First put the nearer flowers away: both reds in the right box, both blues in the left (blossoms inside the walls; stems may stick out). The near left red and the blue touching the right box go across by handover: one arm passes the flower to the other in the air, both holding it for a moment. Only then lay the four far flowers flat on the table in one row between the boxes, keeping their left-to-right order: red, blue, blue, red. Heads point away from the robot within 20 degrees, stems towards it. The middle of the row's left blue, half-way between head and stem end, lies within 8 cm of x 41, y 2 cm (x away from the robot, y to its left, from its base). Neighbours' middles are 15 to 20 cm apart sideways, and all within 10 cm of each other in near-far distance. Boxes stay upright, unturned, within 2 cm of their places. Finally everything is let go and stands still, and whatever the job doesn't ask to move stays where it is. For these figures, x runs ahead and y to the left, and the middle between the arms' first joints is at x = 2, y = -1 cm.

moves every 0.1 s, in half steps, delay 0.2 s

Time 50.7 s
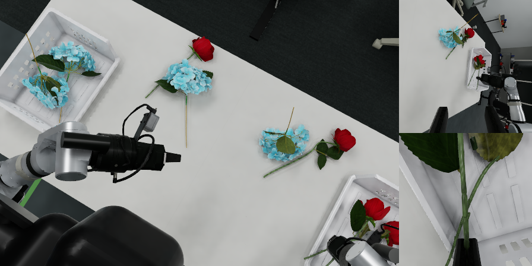C578 R609795215504600504564500423004e559709176 L486731281584554499553417482045e376723264

R497502499500500500517
R498502497
R498502497
R498502497
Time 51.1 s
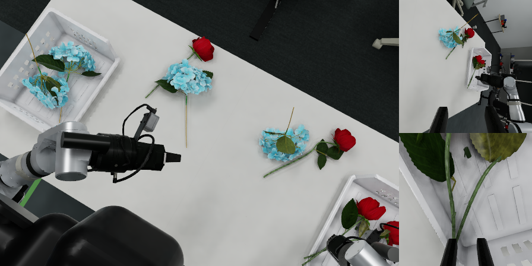C578 R609795215504600504564500423026e559709176 L486731281584554499553417482045e376723264

R498502497
R498486497498500501505
R499470498498500501505
R503446501500500500519
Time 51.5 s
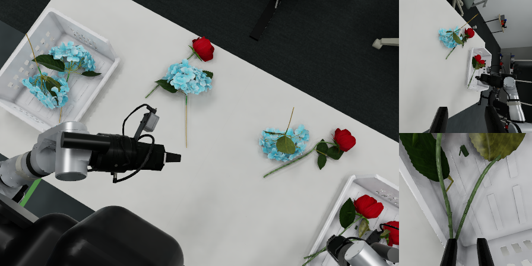C578 R609795215504600504564500423027e559709176 L486731281584554499553417482045e376723264

R501432497502500499517
R496412516505514501510
R489400537509528504500
R487392552513532502500
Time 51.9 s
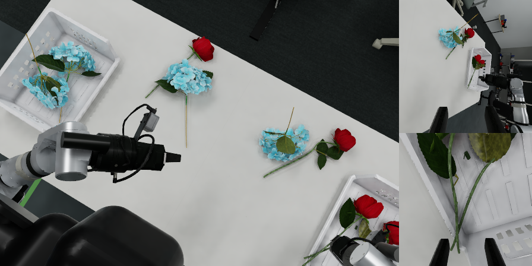C578 R608784216503600504561501421045e561706171 L486731281584554499553417482045e376723264

R486392550513532502500
R486394550514532503500
R487394552514532503500
R487390557514532503500
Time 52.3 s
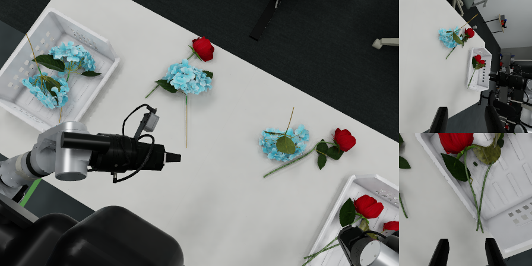C578 R604763225502599512540510409046e563701169 L486731281584554499553417482045e376723264

R485390558514530503500e526450508
R485388558515530502500e529440506
R490388550513532502500
R487390552513532502500
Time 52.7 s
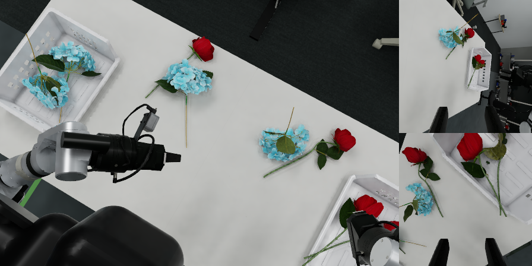C578 R600739237502598522512521403046e567694172 L486731281584554499553417482045e376723264

R485388558514530503500
R491430536510516501500e515454510
R499472514e509466492
R503500493
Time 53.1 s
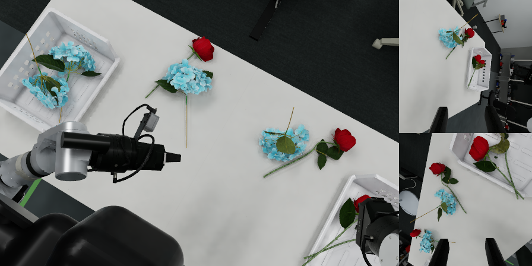C578 R598721246504596528493528404046e570687175 L486731281584554499553417482045e376723264

hold
hold
hold
hold
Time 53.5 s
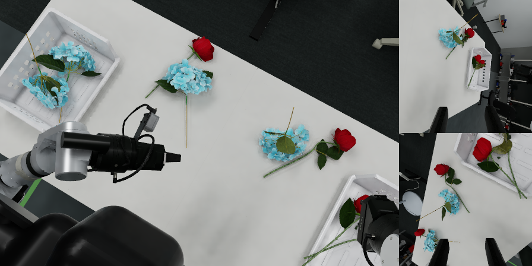C578 R598720246505596529492529405046e571684174 L486731281584554499553417482045e376723264

L502506503498498501500e503502501
L506520510496496505500e509504504
L514538520493494509500e521508508
L523556526491490512500e532512511
L530576531489488516500e543516514
L535592528489488521500e551516516
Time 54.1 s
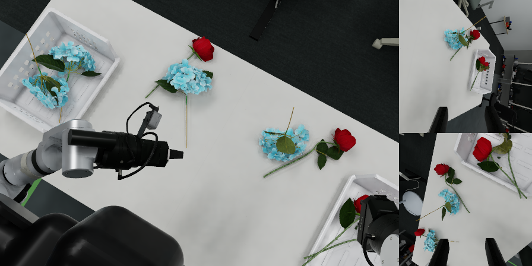C578 R598720246505596529492529405046e571684174 L488737284581558501558419487045e379724265

L536606525489488525500e560516518
L537616520490488529500e565514519
L533624515493488535500e571510521
L528626511498490536500e575506520
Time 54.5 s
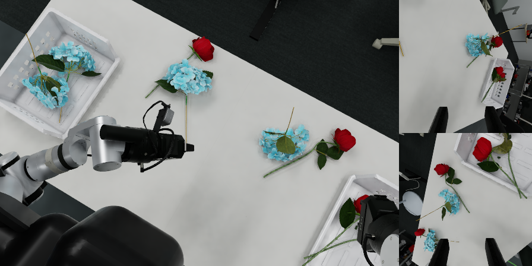C578 R598720246505596529492529405046e571684174 L494761291568573504573432501045e391727269

L520624509504492537500e579504518
L512616512510494540500e580498517
L505604516516496542500e582494516
L499588526521498539500e580490513
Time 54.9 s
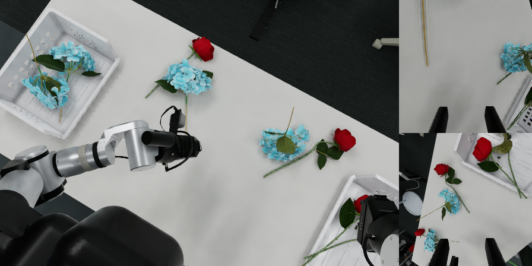C578 R598720246505596529492529405046e571684174 L497784294548588509587452506045e404728272

L491572536524500537500e574488511
L486554546528500535500e570484507
L487536552532500530500e564484506
L488520554533502527500e558484503
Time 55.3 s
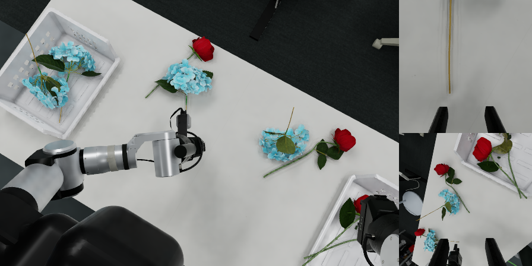C578 R598720246505596529492529405046e571684174 L494803303518595527598481503045e420726275

L489506551529502522500e549484501
L494498545524502516500e539486500
L497496534519502512500e531488500
L500494519511500507500e521492499
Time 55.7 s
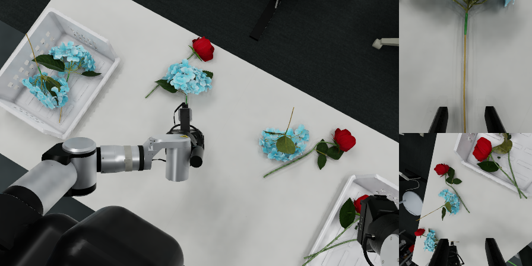C578 R598720246505596529492529405046e571684174 L491806314503588547600497500045e429723276

L503496505e508498498
L504500500
L504500495
L504500495
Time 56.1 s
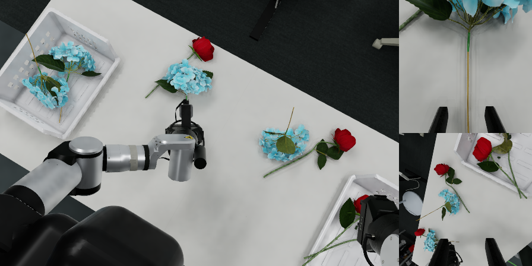C578 R598720246505596529492529405046e571684174 L490805317500586551600500500045e433722276

L504500495
L502500496
hold
hold
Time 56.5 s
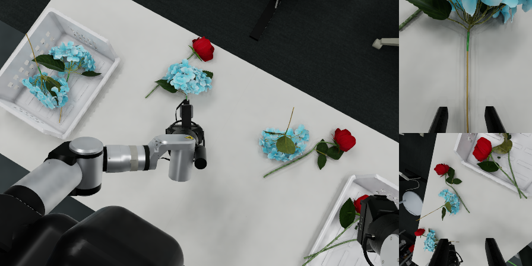C578 R598720246505596529492529405046e571684174 L490805317500586551600500500045e433722276

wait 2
R500502504501502502500e499502503
R504510514504510502500e498510508
R506520529509520507500e497522514
R507532543513526511500e493532520
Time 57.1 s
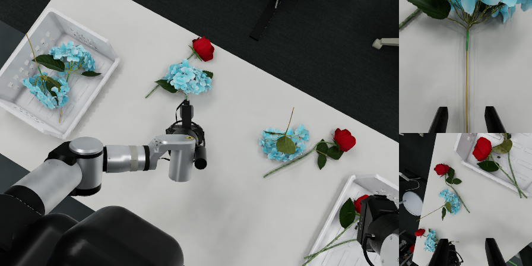C578 R598720247505596529490529405046e571685175 L491805316500586551600500500045e433722276

R505542555517534513500e489542525
R504552565517540518500e485550533
R499560573521544523500e480554537
R493564581522548524500e476556542
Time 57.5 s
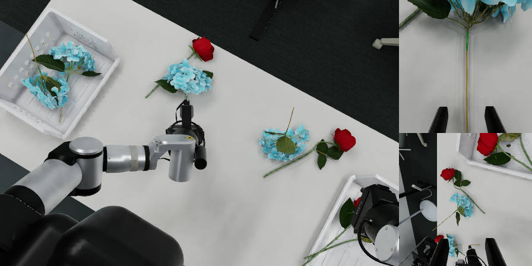C578 R600727256506593537467537413046e569691178 L491805316500586551600500500045e433722276

R486570585520550525500e469558546
R475572592519548528500e464558552
R468572594520546530500e458556555
R457570596520546530500e456552554
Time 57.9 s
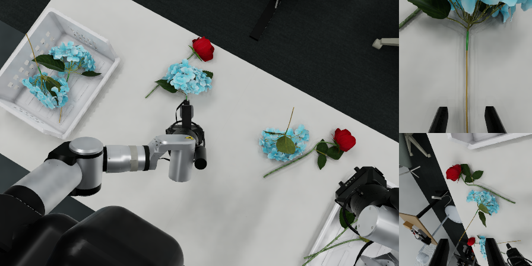C578 R600740272506587548432539438046e564702187 L491805316500586551600500500045e433722276

R449568594517544529500e452548557
R440564591515538528500e449542556
R434556588515534528500e451534555
R432548580514530527500e452530548
